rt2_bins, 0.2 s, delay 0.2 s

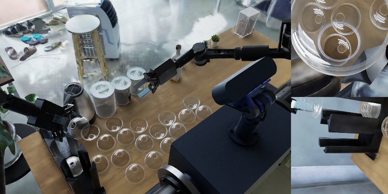R 494 -44 307, 11 94 -32, 15 -34 -93, 83. L 508 249 292, -2 -52 -85, -50 74 -44, 75. Camera -120 393 1114, 53 -42 -74, -62 -79 0

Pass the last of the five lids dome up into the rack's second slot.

0 128 124 128 128 128 128 0 128 136 127 147 120 111 27
